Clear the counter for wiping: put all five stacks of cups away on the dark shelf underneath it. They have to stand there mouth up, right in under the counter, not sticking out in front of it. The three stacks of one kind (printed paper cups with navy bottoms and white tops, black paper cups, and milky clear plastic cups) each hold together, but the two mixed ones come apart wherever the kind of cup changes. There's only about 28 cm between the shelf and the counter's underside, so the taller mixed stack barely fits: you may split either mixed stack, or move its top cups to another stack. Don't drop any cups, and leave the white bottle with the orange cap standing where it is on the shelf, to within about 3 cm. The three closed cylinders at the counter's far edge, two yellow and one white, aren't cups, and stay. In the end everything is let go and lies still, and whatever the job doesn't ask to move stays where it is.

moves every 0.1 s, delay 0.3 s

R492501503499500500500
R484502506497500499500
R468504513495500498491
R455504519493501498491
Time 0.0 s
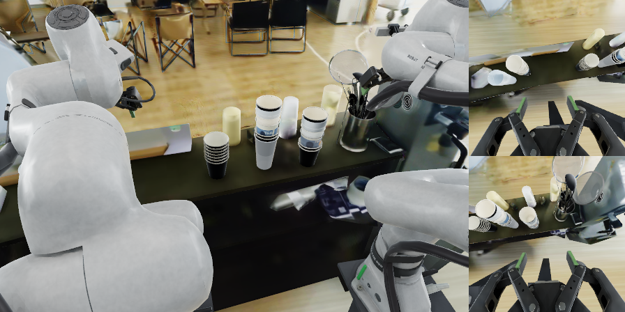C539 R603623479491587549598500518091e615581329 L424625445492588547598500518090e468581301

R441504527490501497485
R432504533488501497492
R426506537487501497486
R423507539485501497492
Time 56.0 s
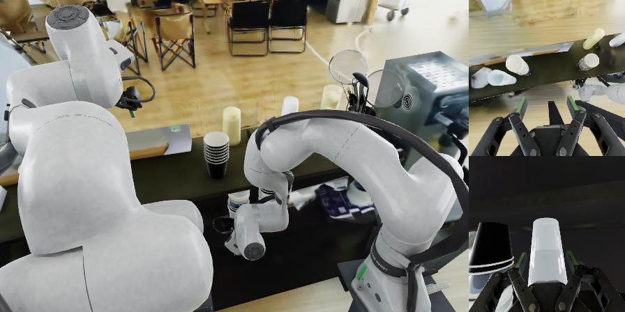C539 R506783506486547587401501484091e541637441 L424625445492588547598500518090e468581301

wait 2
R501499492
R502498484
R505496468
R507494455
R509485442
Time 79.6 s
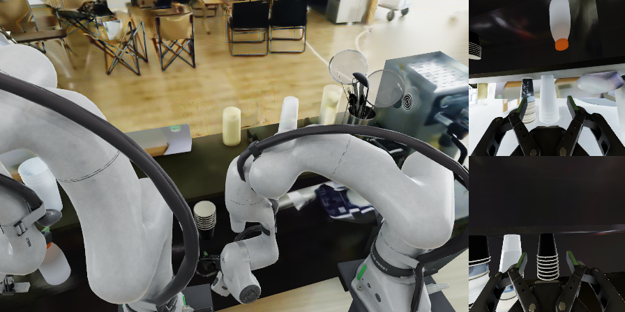C539 R484787465466547582408500462090e530639421 L357702417491547588401500490090e416564363

hold
hold
L500501506
L499502514
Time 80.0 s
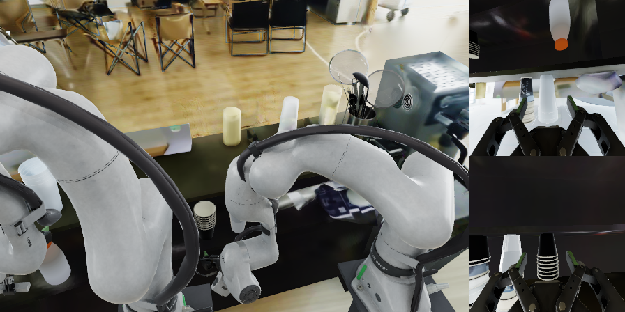C539 R484787465466547582408500462090e530639421 L357702417490546588401500489090e415564363

L497504527
L495507537
L494510542
L493512544497501500500
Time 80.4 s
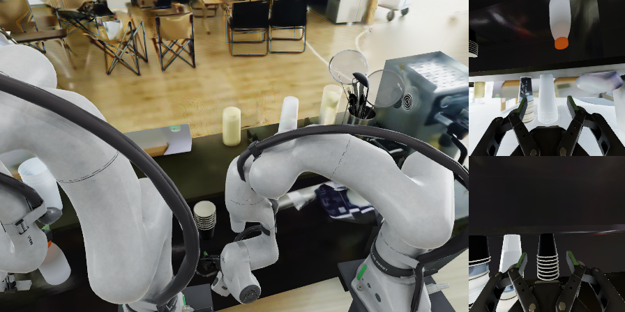C539 R484787465466547582408500462090e530639421 L357702421489545589401501488090e415565364

L494512535497501500500
L494511527497501500500
L495509514
L496507506
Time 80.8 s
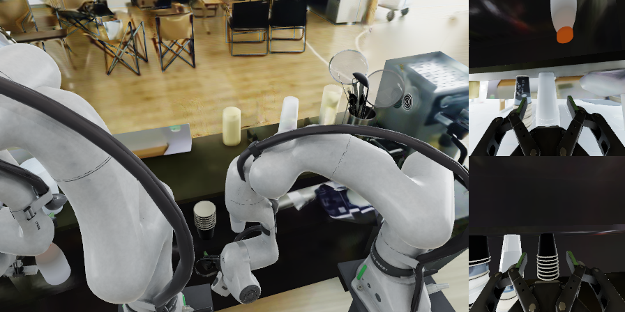C539 R484787465466547582408500462090e530639421 L355703433489545589401501488090e413566368

L497506501
L498505500
L498504500
L498504500
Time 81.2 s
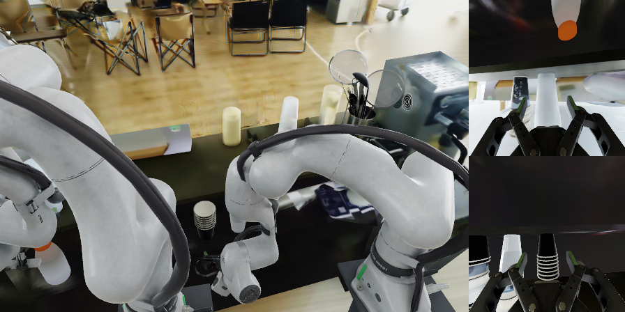C539 R484787465466547582408500462090e530639421 L355704437490545589401501488090e411567370

L498503500
L498504500
L499504500
L499504500
L499504500
L499504500
L499504500
L499503500
L499502501
hold
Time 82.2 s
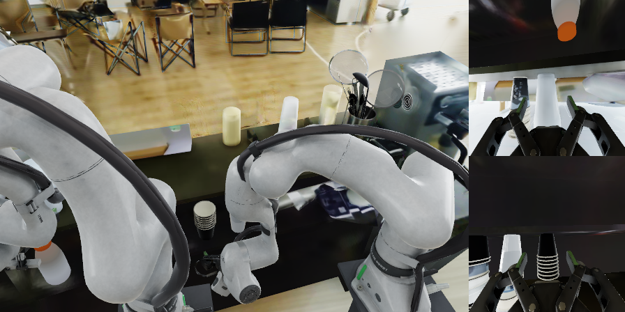C539 R484787465466547582408500462090e530639421 L354705437490546588401501488090e411568370

hold
hold
L499501498
hold
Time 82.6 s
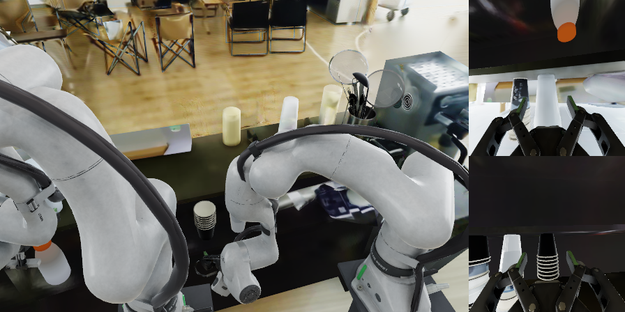C539 R484787465466547582408500462090e530639421 L354705437490547588401501488090e411568371

L498500507
L498500516
L497500528
L497501537
L497501539
L496502537
L496502531
L495502525
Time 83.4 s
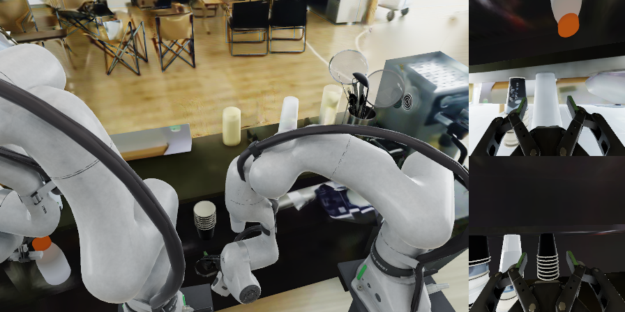C539 R484787465466547582408500462090e530639421 L353705446490547588401500488090e410569374

L496502515
L497501508
L498501502
hold
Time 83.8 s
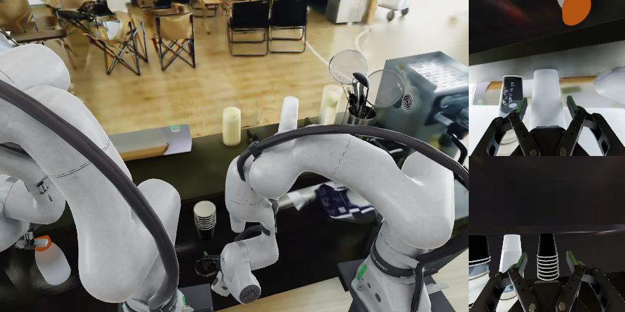C539 R484787465466547582408500462090e530639421 L352705455490547588401501489090e409570377

hold
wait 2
L499499500500500500460
L500499500500500500460
L500499500500500500460
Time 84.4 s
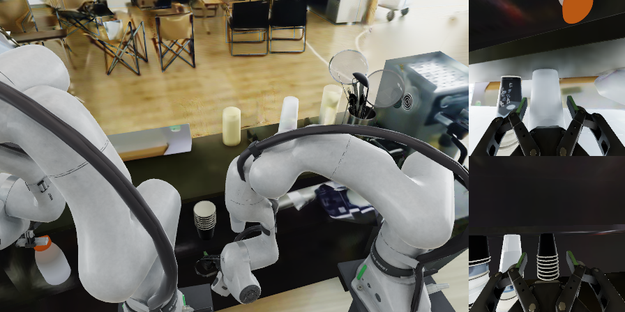C539 R484787465466547582408500462090e530639421 L352706455490547588401501488090e409571378

L500499500500500500460
L500499499500500500460
L500499499500500500460
L500499499500500500460
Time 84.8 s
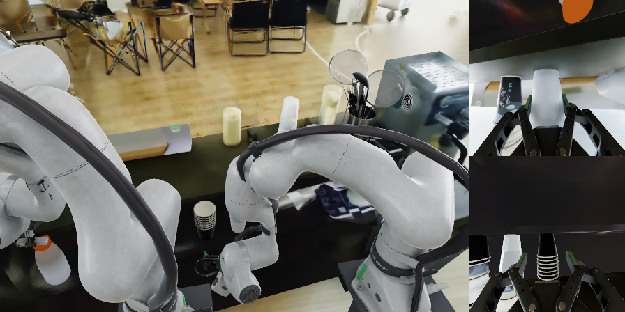C539 R484787465466547582408500462090e530639421 L352706456490547587401501489069e409571378

hold
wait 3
L500491497
L500483494
L501476486
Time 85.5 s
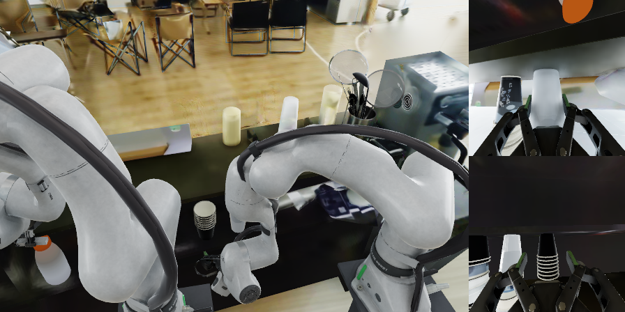C539 R484787465466547582408500462090e530639421 L352706456490548587401501489069e409570377

L503469479
L508471465
L513476453
L517481439
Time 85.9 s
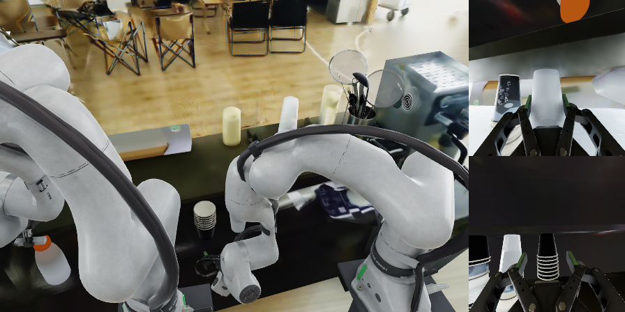C539 R484787465466547582408500462090e530639421 L350703454489548587401501487069e410569376

L519483430503502500490
L520485428503502500490
L521485430503502500490
L522490444503502500490
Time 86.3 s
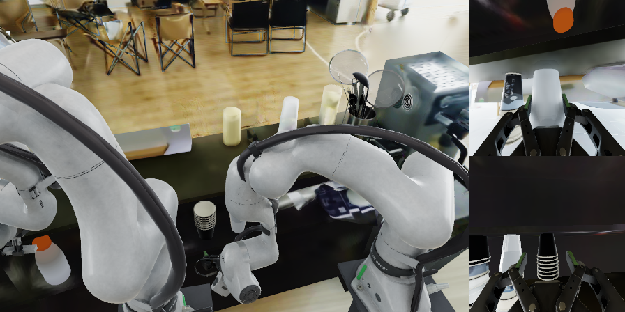C539 R484787465466547582408500462090e530639421 L351700439489550586401500487069e415565370

L524495457504503501490
L528506474504504501490
L530515484504505502490
L534531496503506502490
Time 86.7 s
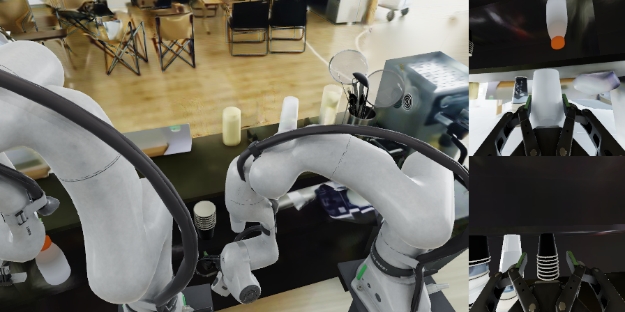C539 R484787465466547582408500462090e530639421 L354701418488550586401502485069e417564364

L536544503503506502490
L538556508504505502490
L537563512504504502490
L537568514504504502490
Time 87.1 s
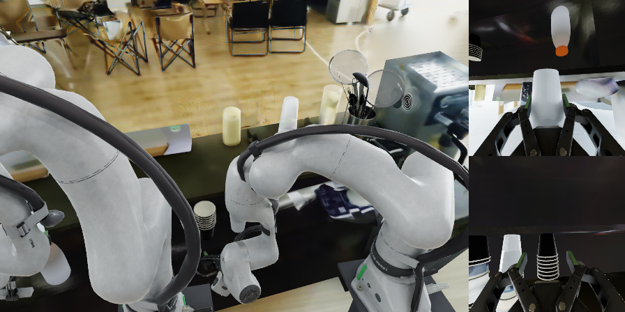C539 R484787465466547582408500462090e530639421 L362709414491550586401502488069e412567363

L535570516504504502490
L532571517504504502490
L531572517504504502490
L531573516504504503490
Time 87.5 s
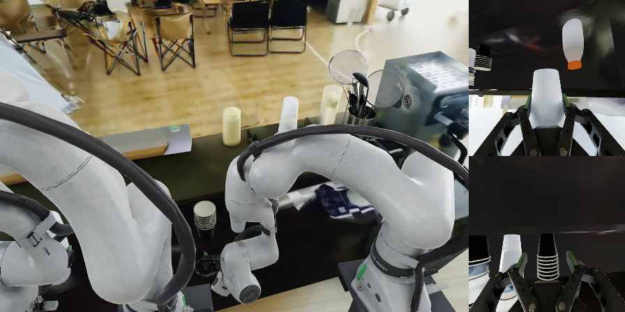C539 R484787465466547582408500462090e530639421 L374728416494550586400503491069e398579364

L531573516503504503490
L532574515503504503490
L532574515503504503490
L531570514503503503490
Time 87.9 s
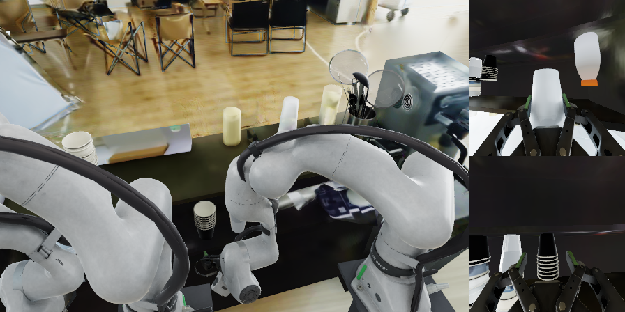C539 R484787465466547582408500462090e530639421 L384749420497549587400503494069e384598365

L529566513503503503490
L524555513502503503490
L519545514502503504490
L513530521502502504490
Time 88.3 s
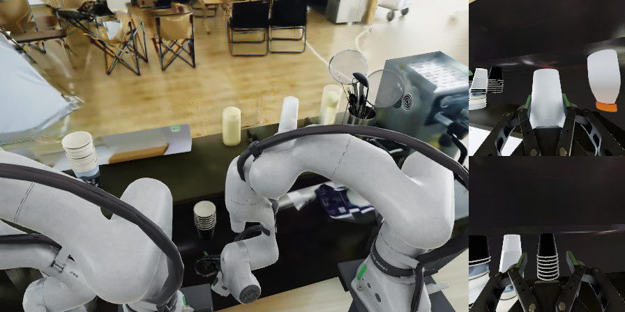C539 R484787465466547582408500462090e530639421 L393769424499549587400504497069e376618367

L508519528502502504490
L505509529502502504490
L503504526501502503490
L503502515500502503490
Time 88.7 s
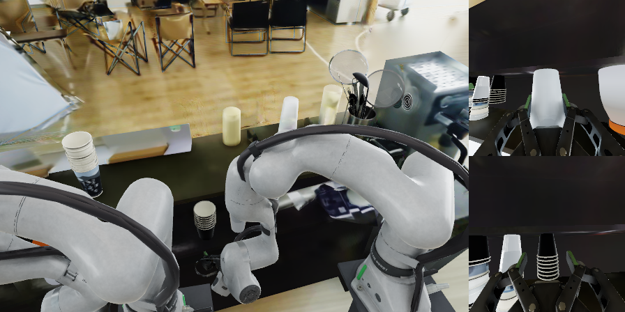C539 R484787465466547581408500462090e530639421 L398780429500548588400504498069e374632370

L503502506499502503490
L504502499499502503490
L504501497499502503490
L504501497499502503490
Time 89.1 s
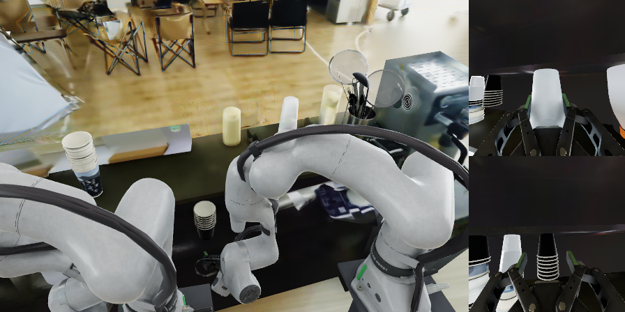C539 R484787465466547581408500462090e530639421 L398781436499546589400503498069e374634373

L504501497499502503490
L504501497499502503490
L504501497499502503490
L504501497500502503490
L504500497
L504500497
L503500497
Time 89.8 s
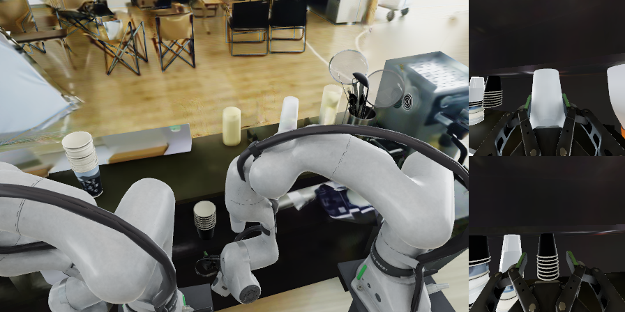C539 R484787465466547581408500462090e530639421 L398781436499547588400502498069e374634373

L502500497
L502500497
L502499498
L502499498
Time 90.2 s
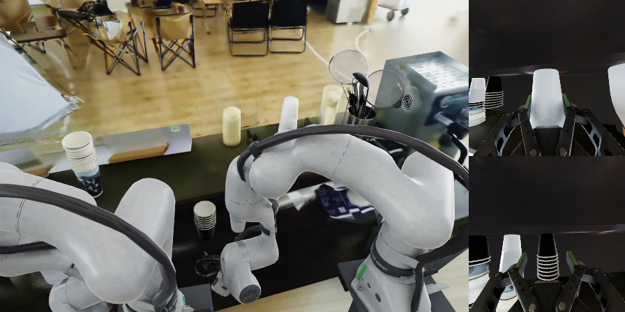C539 R484787465466547581408500462090e530639421 L398782436500547588400501499069e374635374

L502499498
L501499498
L501499498
L501498499
L501498499
L501498499
L501498499
L501498499
L500498500
L501498500
L501498500
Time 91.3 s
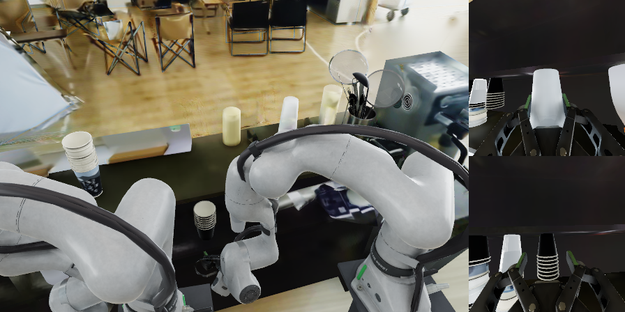C539 R484787465466547581408500462090e530639421 L399782435500547588400501500069e374635374

L501498500
L500498500
L500498507
L500499514
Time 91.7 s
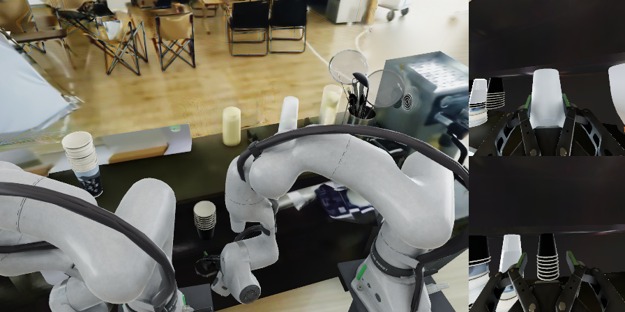C539 R484787465466547581408500462090e530639421 L398782436500547588400500500069e374635375

L501500529
L501501542
L500503554
L500507560
L500510561
L499512560
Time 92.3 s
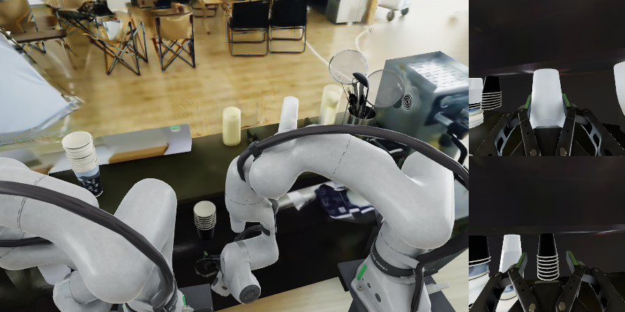C539 R484787465466547581408500462090e530639421 L399781445499546589400500498069e375635380

L498513552
L497514544
L496514532498499498490
L495513524498499497490
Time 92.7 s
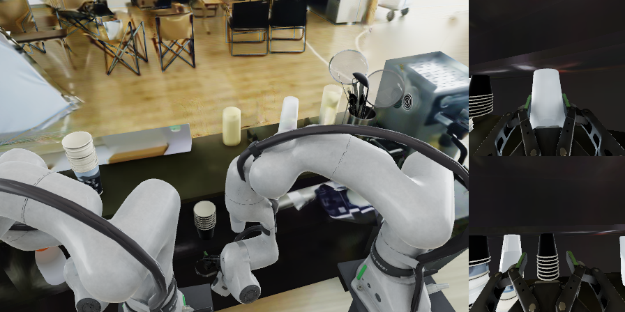C539 R484787465466547581408500462090e530639421 L400782462499545589400499500069e378637388

L494513518498499497490
L494513516498499497490
L494510512498498497490
L495508509498498497490
